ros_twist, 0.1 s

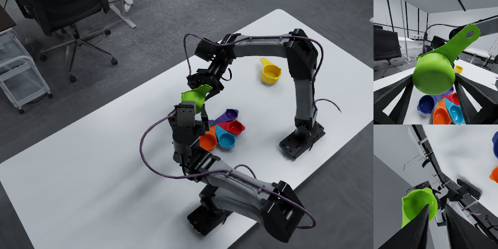R 284 74 228, -35 91 -23, -41 -37 -84, 28. L 249 138 263, 68 -73 -1, -72 -67 17, 73. Camera -193 520 1059, 42 -35 -84, -62 -78 1

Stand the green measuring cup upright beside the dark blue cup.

right_twist: {linear: {x: 0.002, y: 0.000, z: -0.003}, angular: {x: 0.00, y: 0.00, z: 0.00}}
right_gripper: {position: 0.028}
left_twist: {linear: {x: 0.000, y: 0.000, z: 0.000}, angular: {x: 0.00, y: 0.00, z: 0.00}}
left_gripper: {position: 0.070}
